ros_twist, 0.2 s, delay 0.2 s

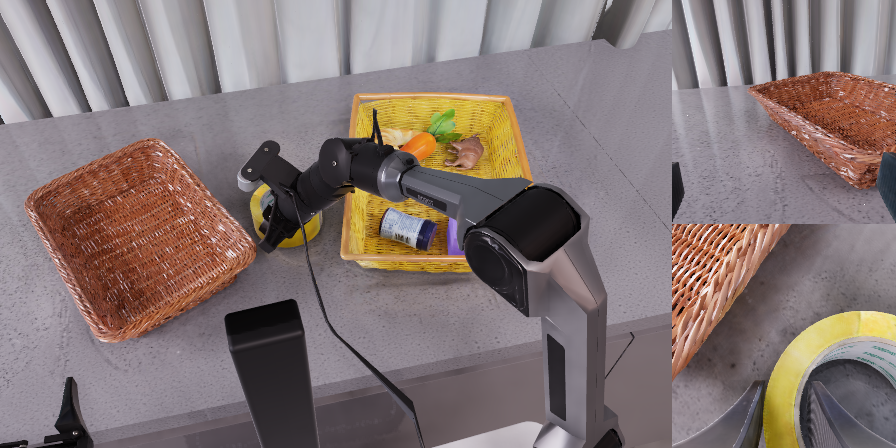R 428 -29 41, 38 47 -80, 78 -62 0, 22. L 186 279 118, 100 -6 -2, -6 -100 -5, 101. Camera -160 1 698, 64 -14 -75, -25 -97 -3

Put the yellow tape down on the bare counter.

right_twist: {linear: {x: 0.031, y: 0.008, z: 0.041}, angular: {x: 0.07, y: -0.14, z: -0.05}}
right_gripper: {position: 0.000}
left_twist: {linear: {x: 0.000, y: 0.000, z: 0.000}, angular: {x: 0.00, y: 0.00, z: 0.00}}
left_gripper: {position: 0.101}
